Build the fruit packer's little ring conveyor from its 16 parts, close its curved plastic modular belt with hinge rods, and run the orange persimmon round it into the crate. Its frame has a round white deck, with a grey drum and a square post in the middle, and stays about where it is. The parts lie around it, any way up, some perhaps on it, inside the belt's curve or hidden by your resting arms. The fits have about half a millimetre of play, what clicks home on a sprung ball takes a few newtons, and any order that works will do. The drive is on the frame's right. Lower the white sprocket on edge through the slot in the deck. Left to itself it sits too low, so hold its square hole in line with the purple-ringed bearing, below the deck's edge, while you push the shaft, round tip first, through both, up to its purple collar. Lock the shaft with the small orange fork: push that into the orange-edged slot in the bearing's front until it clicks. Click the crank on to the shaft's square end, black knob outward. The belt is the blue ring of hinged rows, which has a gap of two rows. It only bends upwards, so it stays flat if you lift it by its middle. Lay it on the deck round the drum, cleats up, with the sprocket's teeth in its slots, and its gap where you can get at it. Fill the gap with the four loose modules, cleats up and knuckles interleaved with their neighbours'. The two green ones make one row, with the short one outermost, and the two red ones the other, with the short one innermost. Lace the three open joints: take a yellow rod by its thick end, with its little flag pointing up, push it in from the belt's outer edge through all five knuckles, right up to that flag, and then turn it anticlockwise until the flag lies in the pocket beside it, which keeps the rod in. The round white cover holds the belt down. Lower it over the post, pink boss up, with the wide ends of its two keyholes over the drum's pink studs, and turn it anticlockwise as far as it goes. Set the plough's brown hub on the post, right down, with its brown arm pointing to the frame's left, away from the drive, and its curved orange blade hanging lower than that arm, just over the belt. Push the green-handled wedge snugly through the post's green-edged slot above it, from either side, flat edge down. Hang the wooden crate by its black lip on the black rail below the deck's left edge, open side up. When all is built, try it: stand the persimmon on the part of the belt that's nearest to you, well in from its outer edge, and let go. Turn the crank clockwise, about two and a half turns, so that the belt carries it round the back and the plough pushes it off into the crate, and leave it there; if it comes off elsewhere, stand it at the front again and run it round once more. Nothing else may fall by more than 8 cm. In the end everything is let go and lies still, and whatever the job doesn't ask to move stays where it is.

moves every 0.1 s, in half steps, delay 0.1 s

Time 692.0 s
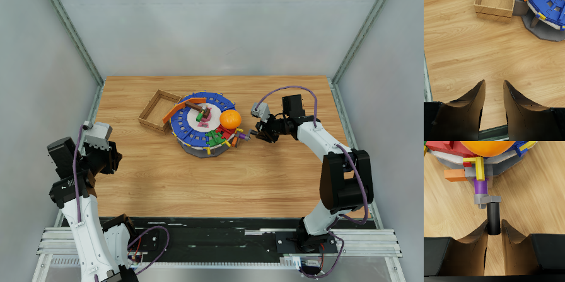C560 R541714384434566537545494589017 L422683348522553582597500474027

R513502522504500500490
R510506517501498502490
R510508513498498504490
R508510509497496502490
R502512508496496505490
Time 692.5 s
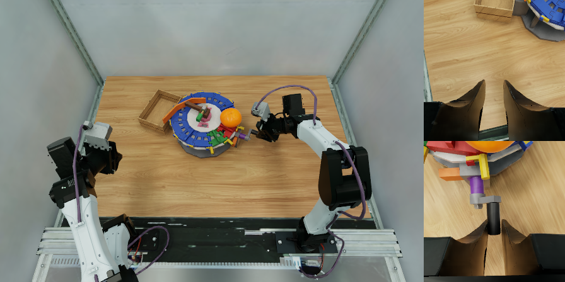C560 R542715384434566536544496590017 L422683348522553582597500474027

R497514506495494507490
R496514505494492510490
R496512505496494509490
R495510503497494506490
R494506501499494505490
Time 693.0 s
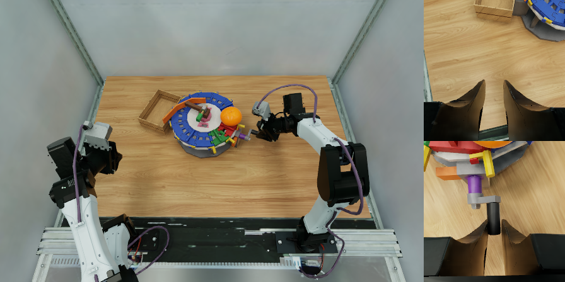C560 R542716385432565534544499590017 L422683348522553582597500474027

R494506501499494505490
R494506501499494505490
R494506501499494505490
R494506501499494505490
R494506501499496505490
R495502499
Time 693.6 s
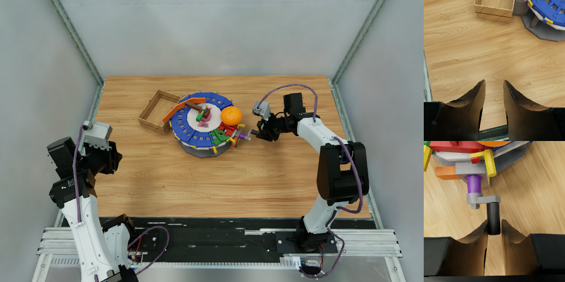C560 R542717385431565533543500590017 L422683348522553582597500474027

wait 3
R496500500
R496500500
R495500499
hold
hold
R505520497496500498490
R512538497493502495490
R511564480484502493490
R512584461474502492490
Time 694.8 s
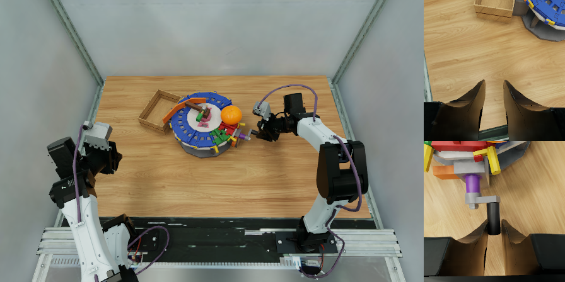C560 R542719386431565532543501590017 L422683348522553582597500474027

R510574454474500492490
R504566444474500495490
R498562434473498497490
R495558429474498499490
R490558423472498500490
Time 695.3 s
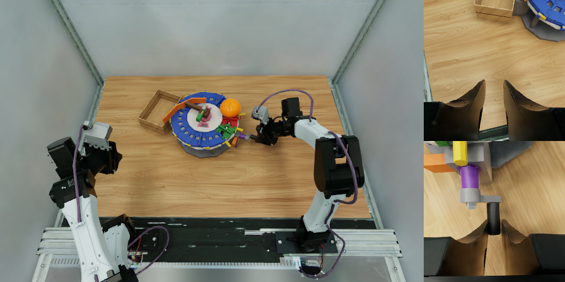C560 R541726384430565528542505591017 L422683348522553582597500474027

R488550424472498500490
R488542428475498501490
R490536432477500500490
R489534434478500499490
R487532431478498499490
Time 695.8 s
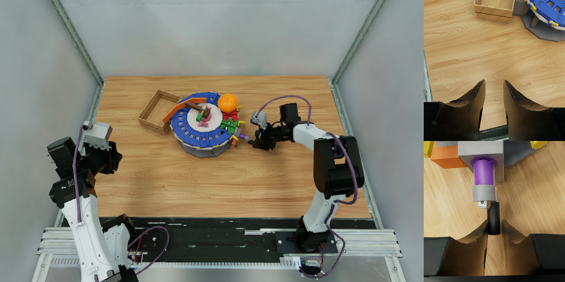C560 R539728380427563527540508591017 L422683348522553582597500474027

R484528428477498500490
R480526426477496500490
R478522427478496501490
R475516429480494502490
R473512430483494503490
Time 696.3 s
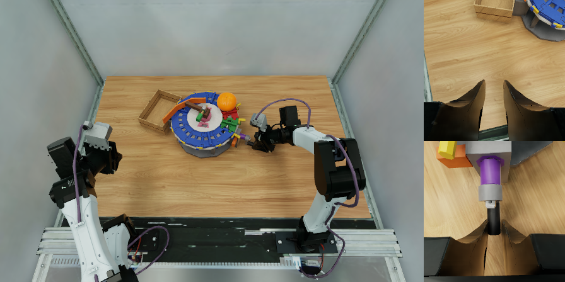C560 R539728379427562528540507591017 L422683348522553582597500474027

R468500433486494504490
R465490437491492505490
R464476447499494505490
R462460459506492506490
R464444475513494506490
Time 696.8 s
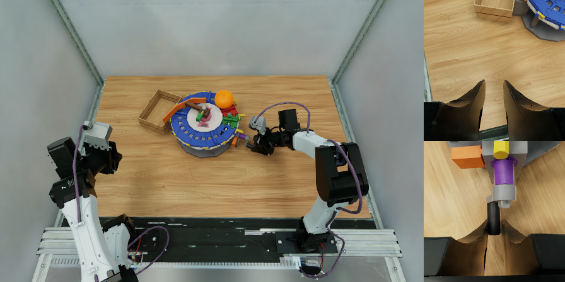C560 R537727375427562529541505591017 L422683348522553582597500474027

R467428491517494506490
R473414509526496505490
R480402526533498504490
R488394542537500504490
R494388557541502504490
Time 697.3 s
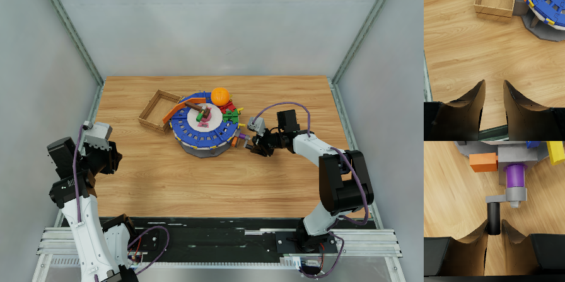C560 R536723372429564530541503591017 L422683348522553582597500474027

R503390568542504501490
R510390580544506500490
R514394587545506497490
R517396592546506496490
R523402598548508495490
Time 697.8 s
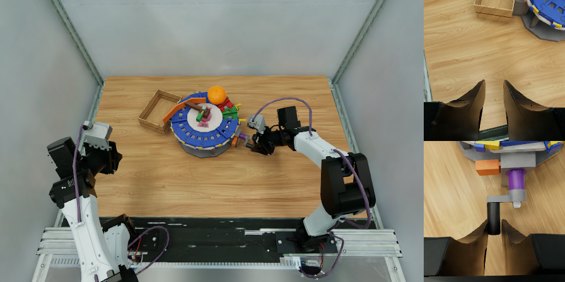C560 R536719372429565528541506591017 L422683348522553582597500474027

R528410604550508494490
R533420608551510491490
R537428611550510490490
R542440612547512489490
R548452613545512485490
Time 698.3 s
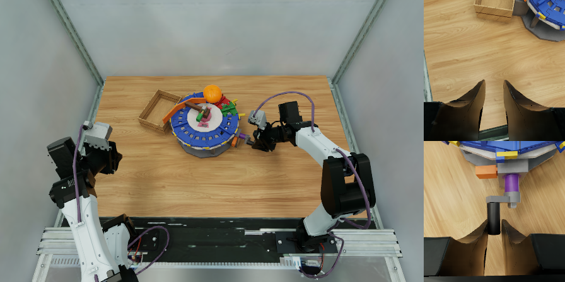C560 R537715373429565527541507591017 L422683348522553582597500474027

R549468612541512483490
R553482610540512481490
R554482608542512480490
R551490602539510480490
R548494597539510480490
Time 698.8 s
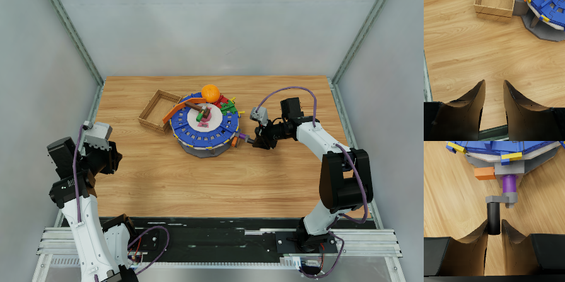C560 R537715374426564523540514591017 L422683348522553582597500474027

R546500594537510481490
R544504590537508481490
R543506589536508479490
R538508589536506482490
R534512589535506484490
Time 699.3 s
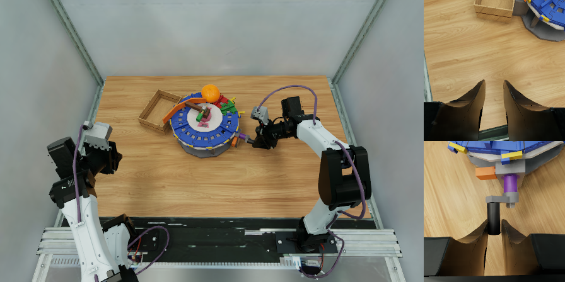C560 R537715373425563520539518590017 L422683348522553582597500474027

R531512589535504484490
R532510590538504482490
R532510590542506480490
R533508592545506478490
R533508592545506478490
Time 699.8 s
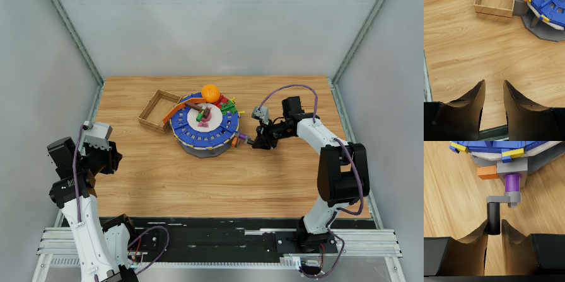C560 R537715373423561517538523590017 L422683348522553582597500474027

R533508592545506478490
R534508594545506478490
R533508592545506478490
R533508592545506478490
R516482572557508478490
R499458549569510478490
R509440576578512475490
R522422605579518477490
R527432602559516486490
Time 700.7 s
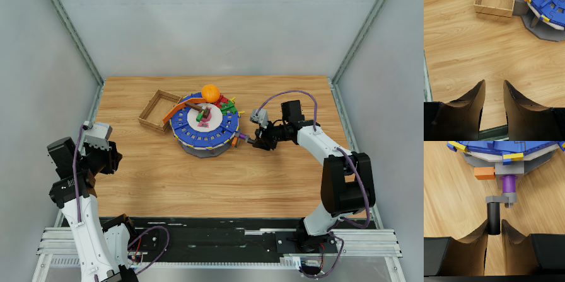C560 R538714375428563530541503591017 L422683348522553582597500474027

R526442596550512490490
R527448593544512488490
R530452596543512486490
R534458598540512486490
R536468593536512486490
